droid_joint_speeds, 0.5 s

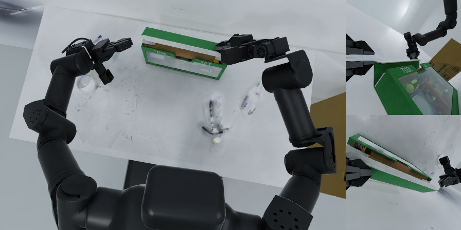R joints -45 -31 38 -91 16 7 73, 539 -67 243, 21 61 -76, 84 29 47, 0. L joints 140 140 137 -43 -99 -20 89, 506 258 220, 29 -89 37, 73 -4 -68, 13. Camera 153 29 1191, 13 3 -99, 17 -98 0

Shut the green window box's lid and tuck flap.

[0.05, -0.02, 0.00, -0.06, 0.01, 0.02, -0.03, 1.00, 0.00, 0.00, 0.00, 0.00, 0.00, 0.00, 0.00, 0.88]
